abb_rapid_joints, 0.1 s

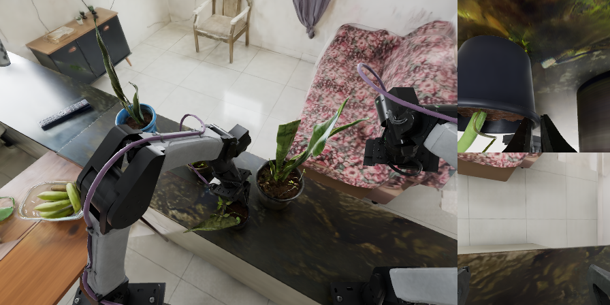R joints 0 81 67 -61 32 17, 288 -398 201, 23 -53 -82, -42 -81 41, 89. L joints -40 120 83 -53 31 -94, 240 -4 63, -32 -40 -86, 80 -60 -2, 6. Camera -42 41 692, 59 0 -80, -1 -100 0
T_ROB_R: MoveAbsJ [0.3,80.9,67.3,-61.1,32.1,17.4], vmax, fine, tool0;
T_ROB_R: g_MoveTo 89.2;
T_ROB_L: MoveAbsJ [-40.3,119.6,83.4,-53.0,30.6,-93.9], vmax, fine, tool0;
T_ROB_L: g_MoveTo 5.6;

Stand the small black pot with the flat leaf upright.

T_ROB_R: g_MoveTo 89.6;
T_ROB_L: MoveAbsJ [-40.3,119.9,82.8,-54.1,30.4,-93.9], vmax, fine, tool0;
T_ROB_L: g_MoveTo 26.3;
